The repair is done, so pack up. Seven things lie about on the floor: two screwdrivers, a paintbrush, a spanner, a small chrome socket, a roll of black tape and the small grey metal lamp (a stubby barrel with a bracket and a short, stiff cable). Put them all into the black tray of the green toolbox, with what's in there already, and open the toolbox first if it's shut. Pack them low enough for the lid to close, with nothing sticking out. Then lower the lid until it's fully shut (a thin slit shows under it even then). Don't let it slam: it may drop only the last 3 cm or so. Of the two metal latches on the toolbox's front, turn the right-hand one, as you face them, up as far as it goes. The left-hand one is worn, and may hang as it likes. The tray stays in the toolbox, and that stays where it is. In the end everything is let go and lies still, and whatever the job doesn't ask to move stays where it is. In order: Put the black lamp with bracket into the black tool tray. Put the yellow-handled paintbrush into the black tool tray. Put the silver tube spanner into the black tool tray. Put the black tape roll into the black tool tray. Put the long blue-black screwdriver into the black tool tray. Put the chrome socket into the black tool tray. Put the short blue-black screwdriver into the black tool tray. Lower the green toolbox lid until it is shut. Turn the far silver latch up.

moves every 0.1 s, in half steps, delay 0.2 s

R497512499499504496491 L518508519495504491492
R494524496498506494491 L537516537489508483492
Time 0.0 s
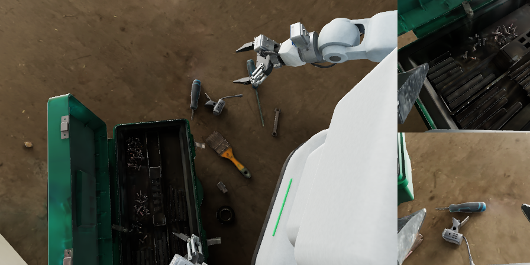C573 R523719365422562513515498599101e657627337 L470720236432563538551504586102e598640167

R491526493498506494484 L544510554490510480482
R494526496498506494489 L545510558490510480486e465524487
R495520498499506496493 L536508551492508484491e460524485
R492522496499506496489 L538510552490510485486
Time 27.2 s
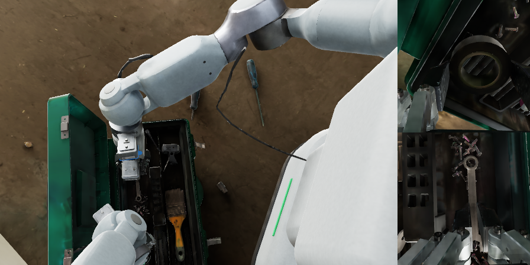C573 R456739284493591458401487489008e535648355 L455738233497598482576514563058e456581208

R497516492 L503512490
R497514492 L505512490
R498510494e490494497 L504508492
R499506496e492492501 L502504495
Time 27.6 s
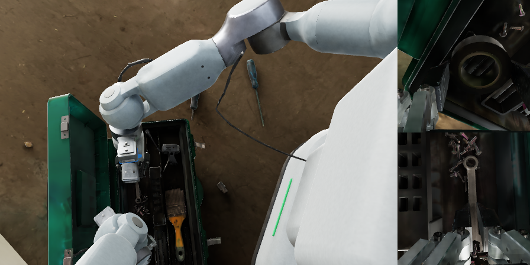C573 R455741283493591458401487489009e534649353 L455740232497598482576514564058e456582208

L500502496
L500502496
L501502497
hold
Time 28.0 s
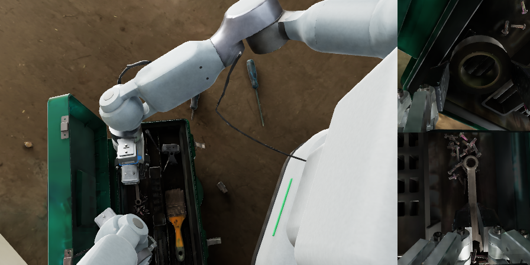C573 R455742282493590458401487489009e533648353 L456740231497598482576514564058e456582208

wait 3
R501502502500500500514 L500500500500500500514
R501502502500500500510 L500500500500500500510
R501502502500500500508 L500500500500500500509
hold
R503470509501500497500 L505480507
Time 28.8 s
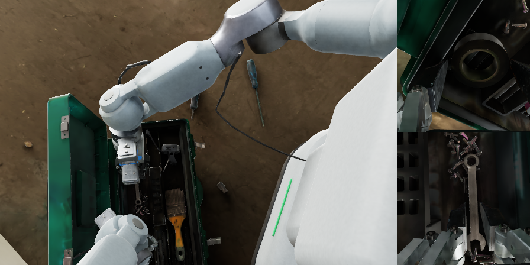C573 R455742283493591458401487489017e533648354 L456740231497598482576514564066e456582207

R506444521505500496500 L509462514
R503438544509498495500 L512460526
R506450555510498492500 L514466531
R509460565511500490500 L517470534
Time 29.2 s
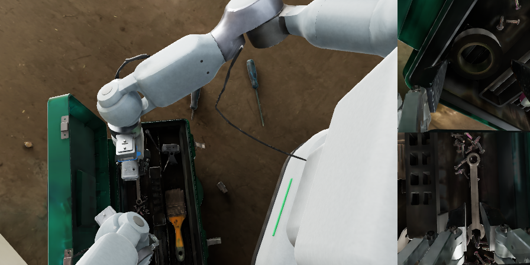C573 R457735287496592461401491488017e533645357 L457735233497598482576514564067e456579208

R526474563510500492505e501460542 L521474539
R537484559507498495505e516464549 L522476543
R545494564507498495500 L524478547e500498511
R527494533 L514486531e500502500
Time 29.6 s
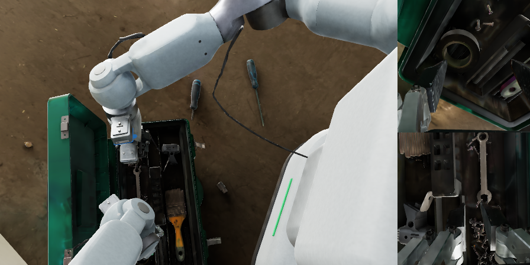C573 R460730298501594467401497488020e533639363 L461731238498598481576514564067e457576210

R530496529501498497505 L523492528503500497500
R544500537499498498505e529480538 L532492529
R556506554501500497500e542474549 L536490540
R533502532 L524494530
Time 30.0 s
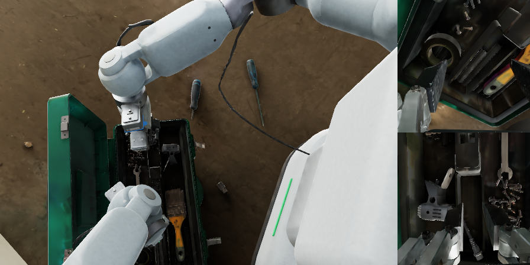C573 R467729307503595469401499487024e538636369 L464728244498598482575513564067e457576212

R532498524500498500506 L526496524503504497494e498516494
R543500535500498500506 L532496529503502497494e497522491
R556508554 L543498535503502497495
R536506527 L529498526
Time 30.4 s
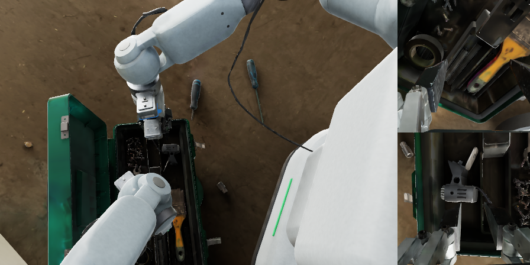C573 R477730317504595470401500487030e545632377 L471727251499599483576511563063e456578214

R535504525501500497506e523482521 L530500523501502497495
R545504535501500497505e531476527 L534500528503500497495e497528497
R556506554 L543500535e496536495
R533502531 L529500521
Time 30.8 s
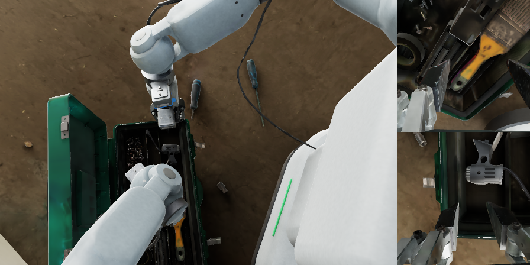C573 R485732324506596471401502487035e553630382 L477727256500599484577510563058e456581216

R535504525500498500506 L530500523503502497500
R544504533500498500506 L534502528
R560508552 L545502535503502497500e499538503
R536504527 L529502521e499538485
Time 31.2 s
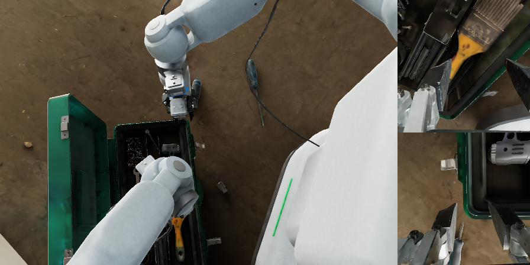C573 R493733332506596472401502487040e560627386 L483728261502599486577508563057e456587216

R536506527501500497505 L531506520503502497492
R543508535501498497505 L534508528503502497492
R558514553 L542510533505502496494e503542508
R536508529 L523506521e501540491
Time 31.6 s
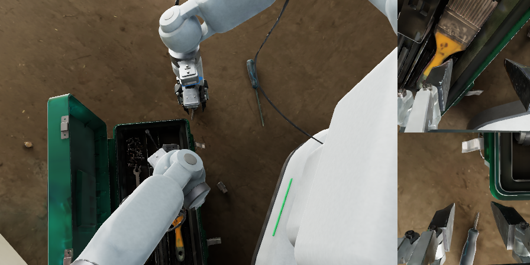C573 R502734339507596472401503486044e567624389 L490729265504599487579505562051e456593217

R534510528 L527510520
R541514536502500499500 L529516526502500499500
R556520554 L539520530503502497500e508552510
R536512527 L522512520e505546492
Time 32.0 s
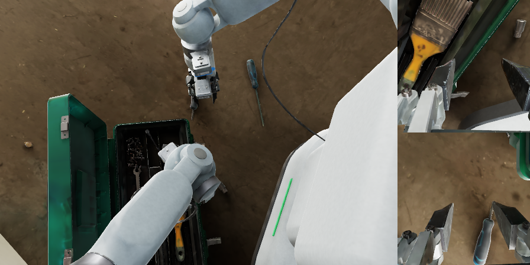C573 R509737347507596473401504487045e574622391 L496732270505599489579503561050e456600218

R534514528501500497505 L522516520503500497494
R540518539499498498505 L524522523502500499494
R554526554 L534530528501502497500
R534516534 L520518518e511546494
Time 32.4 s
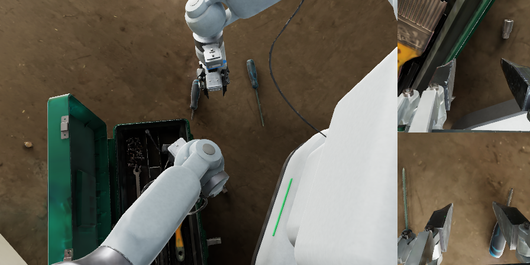C573 R517740354509596474401505486048e579619392 L501735274506599490579501561045e458608219

R533518531504502499500 L513522517e512552485
R537524537 L520532518504498499500
R555532550 L528538524
R534520534 L516524513
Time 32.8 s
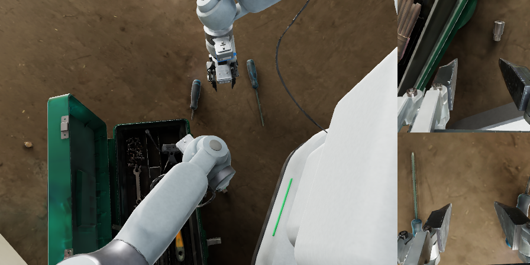C573 R524744362508596475401505486049e584618393 L505741277507599491580500560044e460616221

R531520533501500497500e516508496 L510528511e514538497
R536524540e518508496 L509538514501500497500e519550493
R549532552503502497500 L520546514
R530518536 L509528512
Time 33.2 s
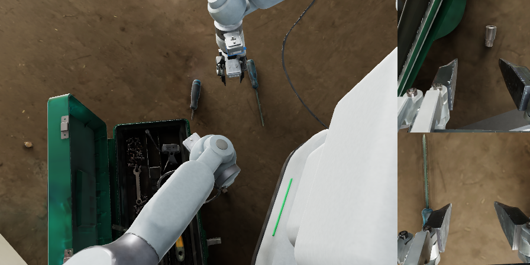C573 R532749369510596475401506485049e587618393 L508747280508599492580499559044e463623223

R531520531 L509528514
R538526539 L509538514e524546495
R551530551502500495500 L515544512502500499500e529554491
R535520536 L513530506
